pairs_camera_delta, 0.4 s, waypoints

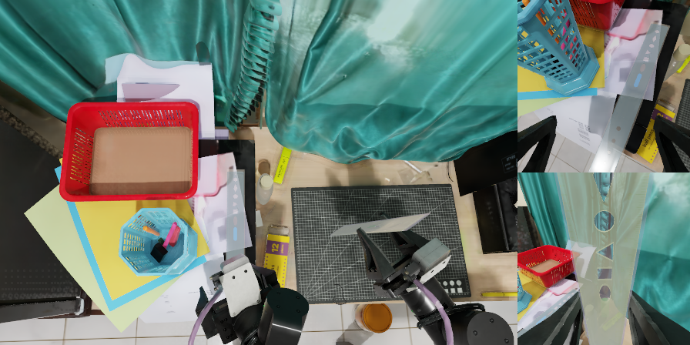R 179 86 562, -54 -81 21, 84 -52 18, 39. L -53 193 643, -42 -39 82, 89 -37 28, 88. Camera 768, 5 -26 -96

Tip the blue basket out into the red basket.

R: rotation rx=+0.0 ry=-0.1 rz=+0.0 grip=-11 | L: position x=-51 y=+6 z=-2 rotation rx=+26.0 ry=-13.1 rz=-11.5 grip=+1
